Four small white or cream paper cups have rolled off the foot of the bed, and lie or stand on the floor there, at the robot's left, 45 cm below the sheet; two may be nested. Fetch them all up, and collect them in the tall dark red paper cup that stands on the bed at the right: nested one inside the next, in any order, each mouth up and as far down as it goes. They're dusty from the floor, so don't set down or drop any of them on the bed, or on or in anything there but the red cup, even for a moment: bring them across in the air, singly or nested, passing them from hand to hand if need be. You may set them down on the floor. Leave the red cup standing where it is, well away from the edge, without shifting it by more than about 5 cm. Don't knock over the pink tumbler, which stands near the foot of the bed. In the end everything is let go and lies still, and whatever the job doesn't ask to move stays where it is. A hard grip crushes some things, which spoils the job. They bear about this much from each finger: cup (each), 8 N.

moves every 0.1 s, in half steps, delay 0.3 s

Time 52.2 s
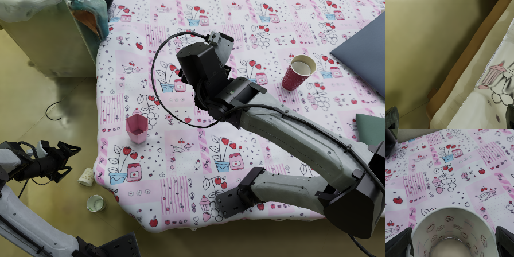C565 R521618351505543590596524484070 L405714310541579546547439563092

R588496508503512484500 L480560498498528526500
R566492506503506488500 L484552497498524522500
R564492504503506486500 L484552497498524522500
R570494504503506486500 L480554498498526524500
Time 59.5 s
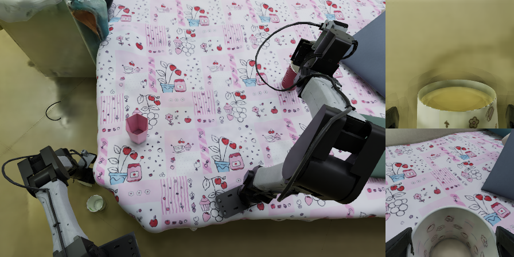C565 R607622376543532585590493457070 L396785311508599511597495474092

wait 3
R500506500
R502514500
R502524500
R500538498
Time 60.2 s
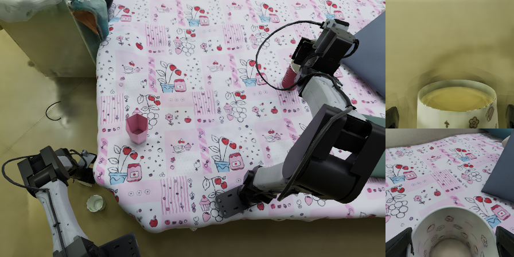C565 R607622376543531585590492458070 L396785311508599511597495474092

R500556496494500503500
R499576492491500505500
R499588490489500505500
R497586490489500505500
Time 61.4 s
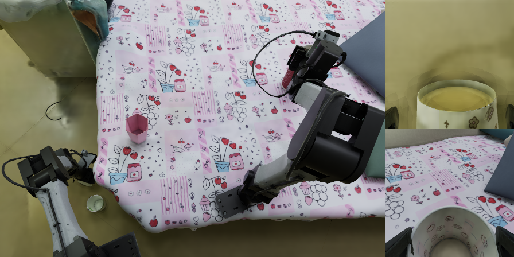C565 R609632379543526586590493457070 L396785311508599511597495474092

R494560481485502507500
R493548483489500505500
R493538483492500503500
R493538483489500505500
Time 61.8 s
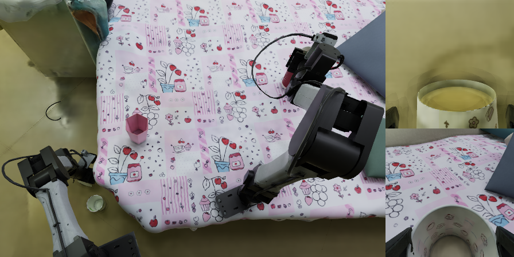C565 R610635379543528586590493457070 L396785311508599511597495474092

R493536485492500503500
R495528489494500503500
R497520492
R498508498
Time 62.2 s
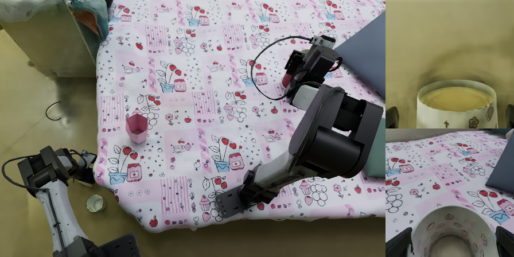C565 R609637378543530585590493458070 L396785311508599511597495474092

hold
hold
hold
R500500500500500500520 L500500500500500500465
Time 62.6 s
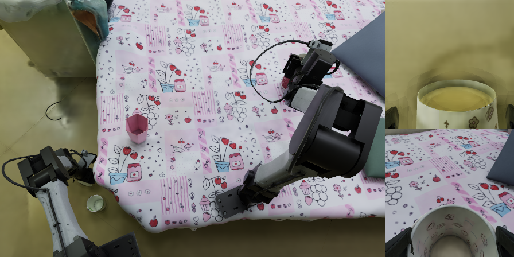C565 R609640377542532585590493458070 L396785311508599511597495474092

R500500500500500500520 L500500500500500500465
R500500500500500500510 L500500500500500500484
hold
hold
hold
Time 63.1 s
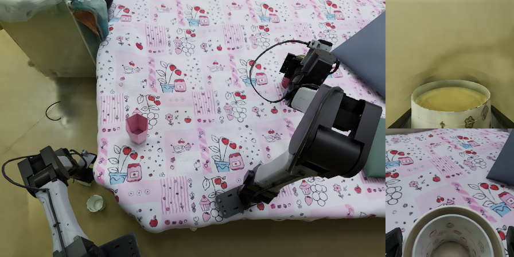C565 R609640377542532585590493458090 L396785310508599511597495474058

R493486489
R488472481
R490468481
R490446483506500497500
R488448483506500497500
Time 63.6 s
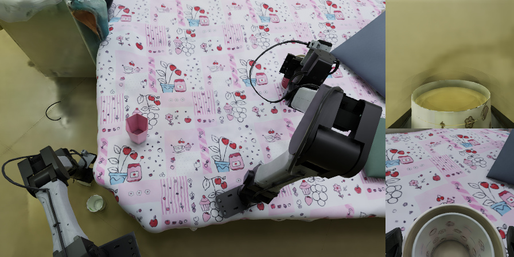C565 R608641376542535584590493458090 L396785310508599511597495474058

R488450483506500497500
R489454485506500497500
R489462487
R489466487
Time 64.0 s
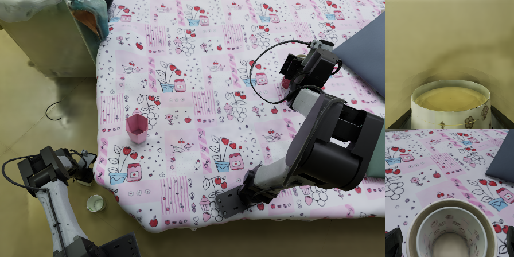C565 R607636373542534584590493458090 L396785310508599511597495474058

R489466487
R491464487
R491466489
R493472491
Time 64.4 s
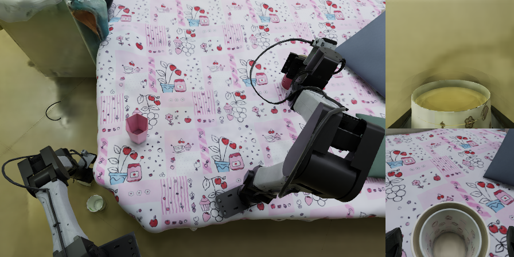C565 R606633371542534584590493458090 L396785310508599511597495474058

R494476495
R494478495
R494480495
R494478495
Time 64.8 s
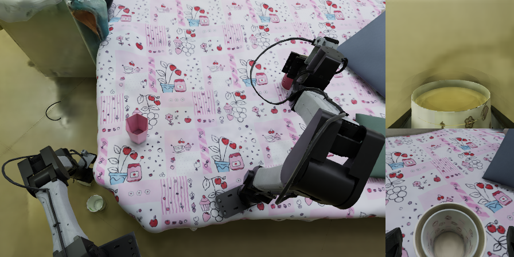C565 R606632370542533584590493458090 L396785310508599511597495474058

R494480495
R496482498
R496492500
hold
hold
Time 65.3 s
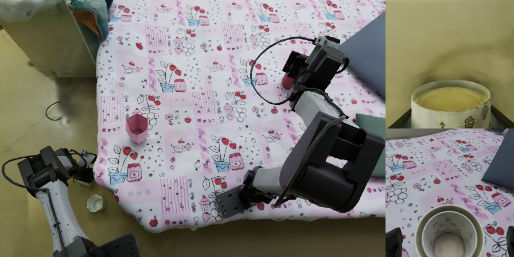C565 R605630370542532585590493458090 L396785310508599511597495474058

hold
hold
hold
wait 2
R480480494500490502507 L493474507500494498500
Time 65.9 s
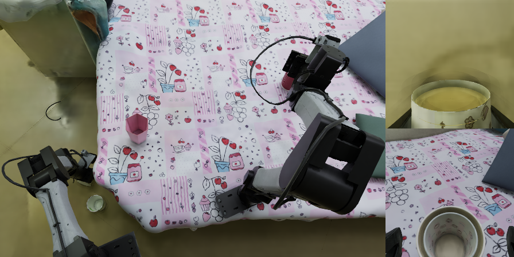C565 R605629370542532585590493458090 L396785310508599511597495474058

R461462490498480502507 L486450517500490496500
R434448492504468502500 L486430521501484494500
R418442501508460501500 L477414532503480494500
R421452505508460499500 L470410543506480497500
R417466505504458500500 L472410544507476493500
R409476502502456500500 L485414531503474486500
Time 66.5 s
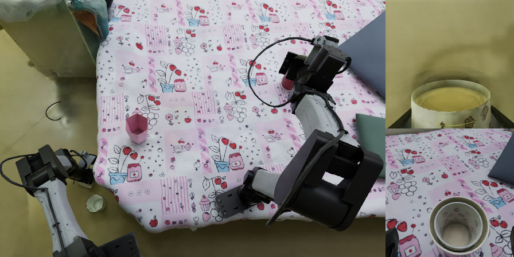C565 R598626366533535587594494467096 L398782308511599506597490480058

R412478500504458500500 L494422522501472486500
R410480498504458500500 L492420521501470484500
R406492493502458502500 L492416519501466484500
R408500492500458502500 L488414523503466484500
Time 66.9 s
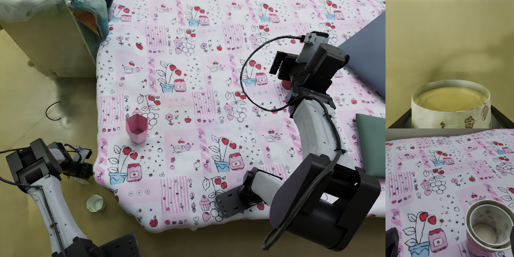C565 R585622365516534593599495485096 L397772311515599505598485490058

R407504489498458504500 L488410523503464484500
R405506487498458504500 L488408523501464484500
R407504487498458504500 L492412521501464484500
R407504485498458502500 L492410521501464484500
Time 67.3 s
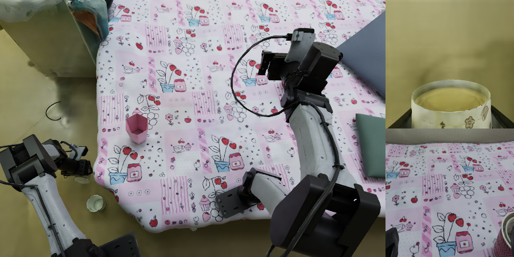C565 R572620364497534594600497504096 L398764311523597503597477506058

R405506485498458502500 L494408518502464482500
R407504484500460502500 L494410518501464484500
R407506482498460504500 L494408520501464484500
R407508480498460504500 L496406518501462484500
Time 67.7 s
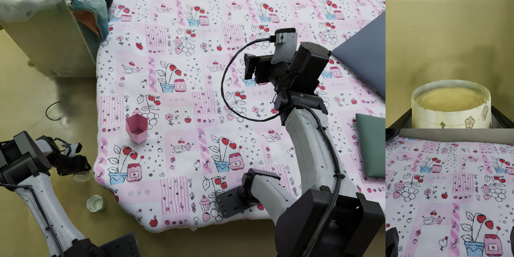C565 R557620362478535591597498524096 L399755310531595502592469522058

R411508480498460504500 L496408518501464484500
R409508480498460504500 L495408516502464482500
R407510480496458504500 L497406516500462482500
R411510480496460502500 L497408514502464482500
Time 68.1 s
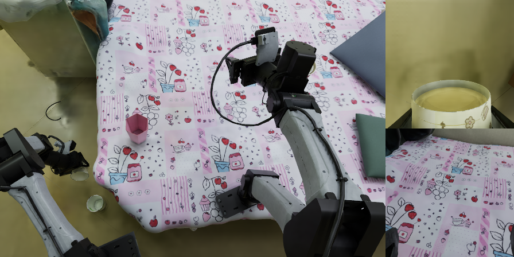C565 R543620359461534585591500542096 L400745310538592504585463538058

R411510480496460502500 L497406516501464484500
R409504482498460504500 L497406516502464482500
R413500482498460504500 L497408514500464482500
R411494484500460504500 L497408514499464484500
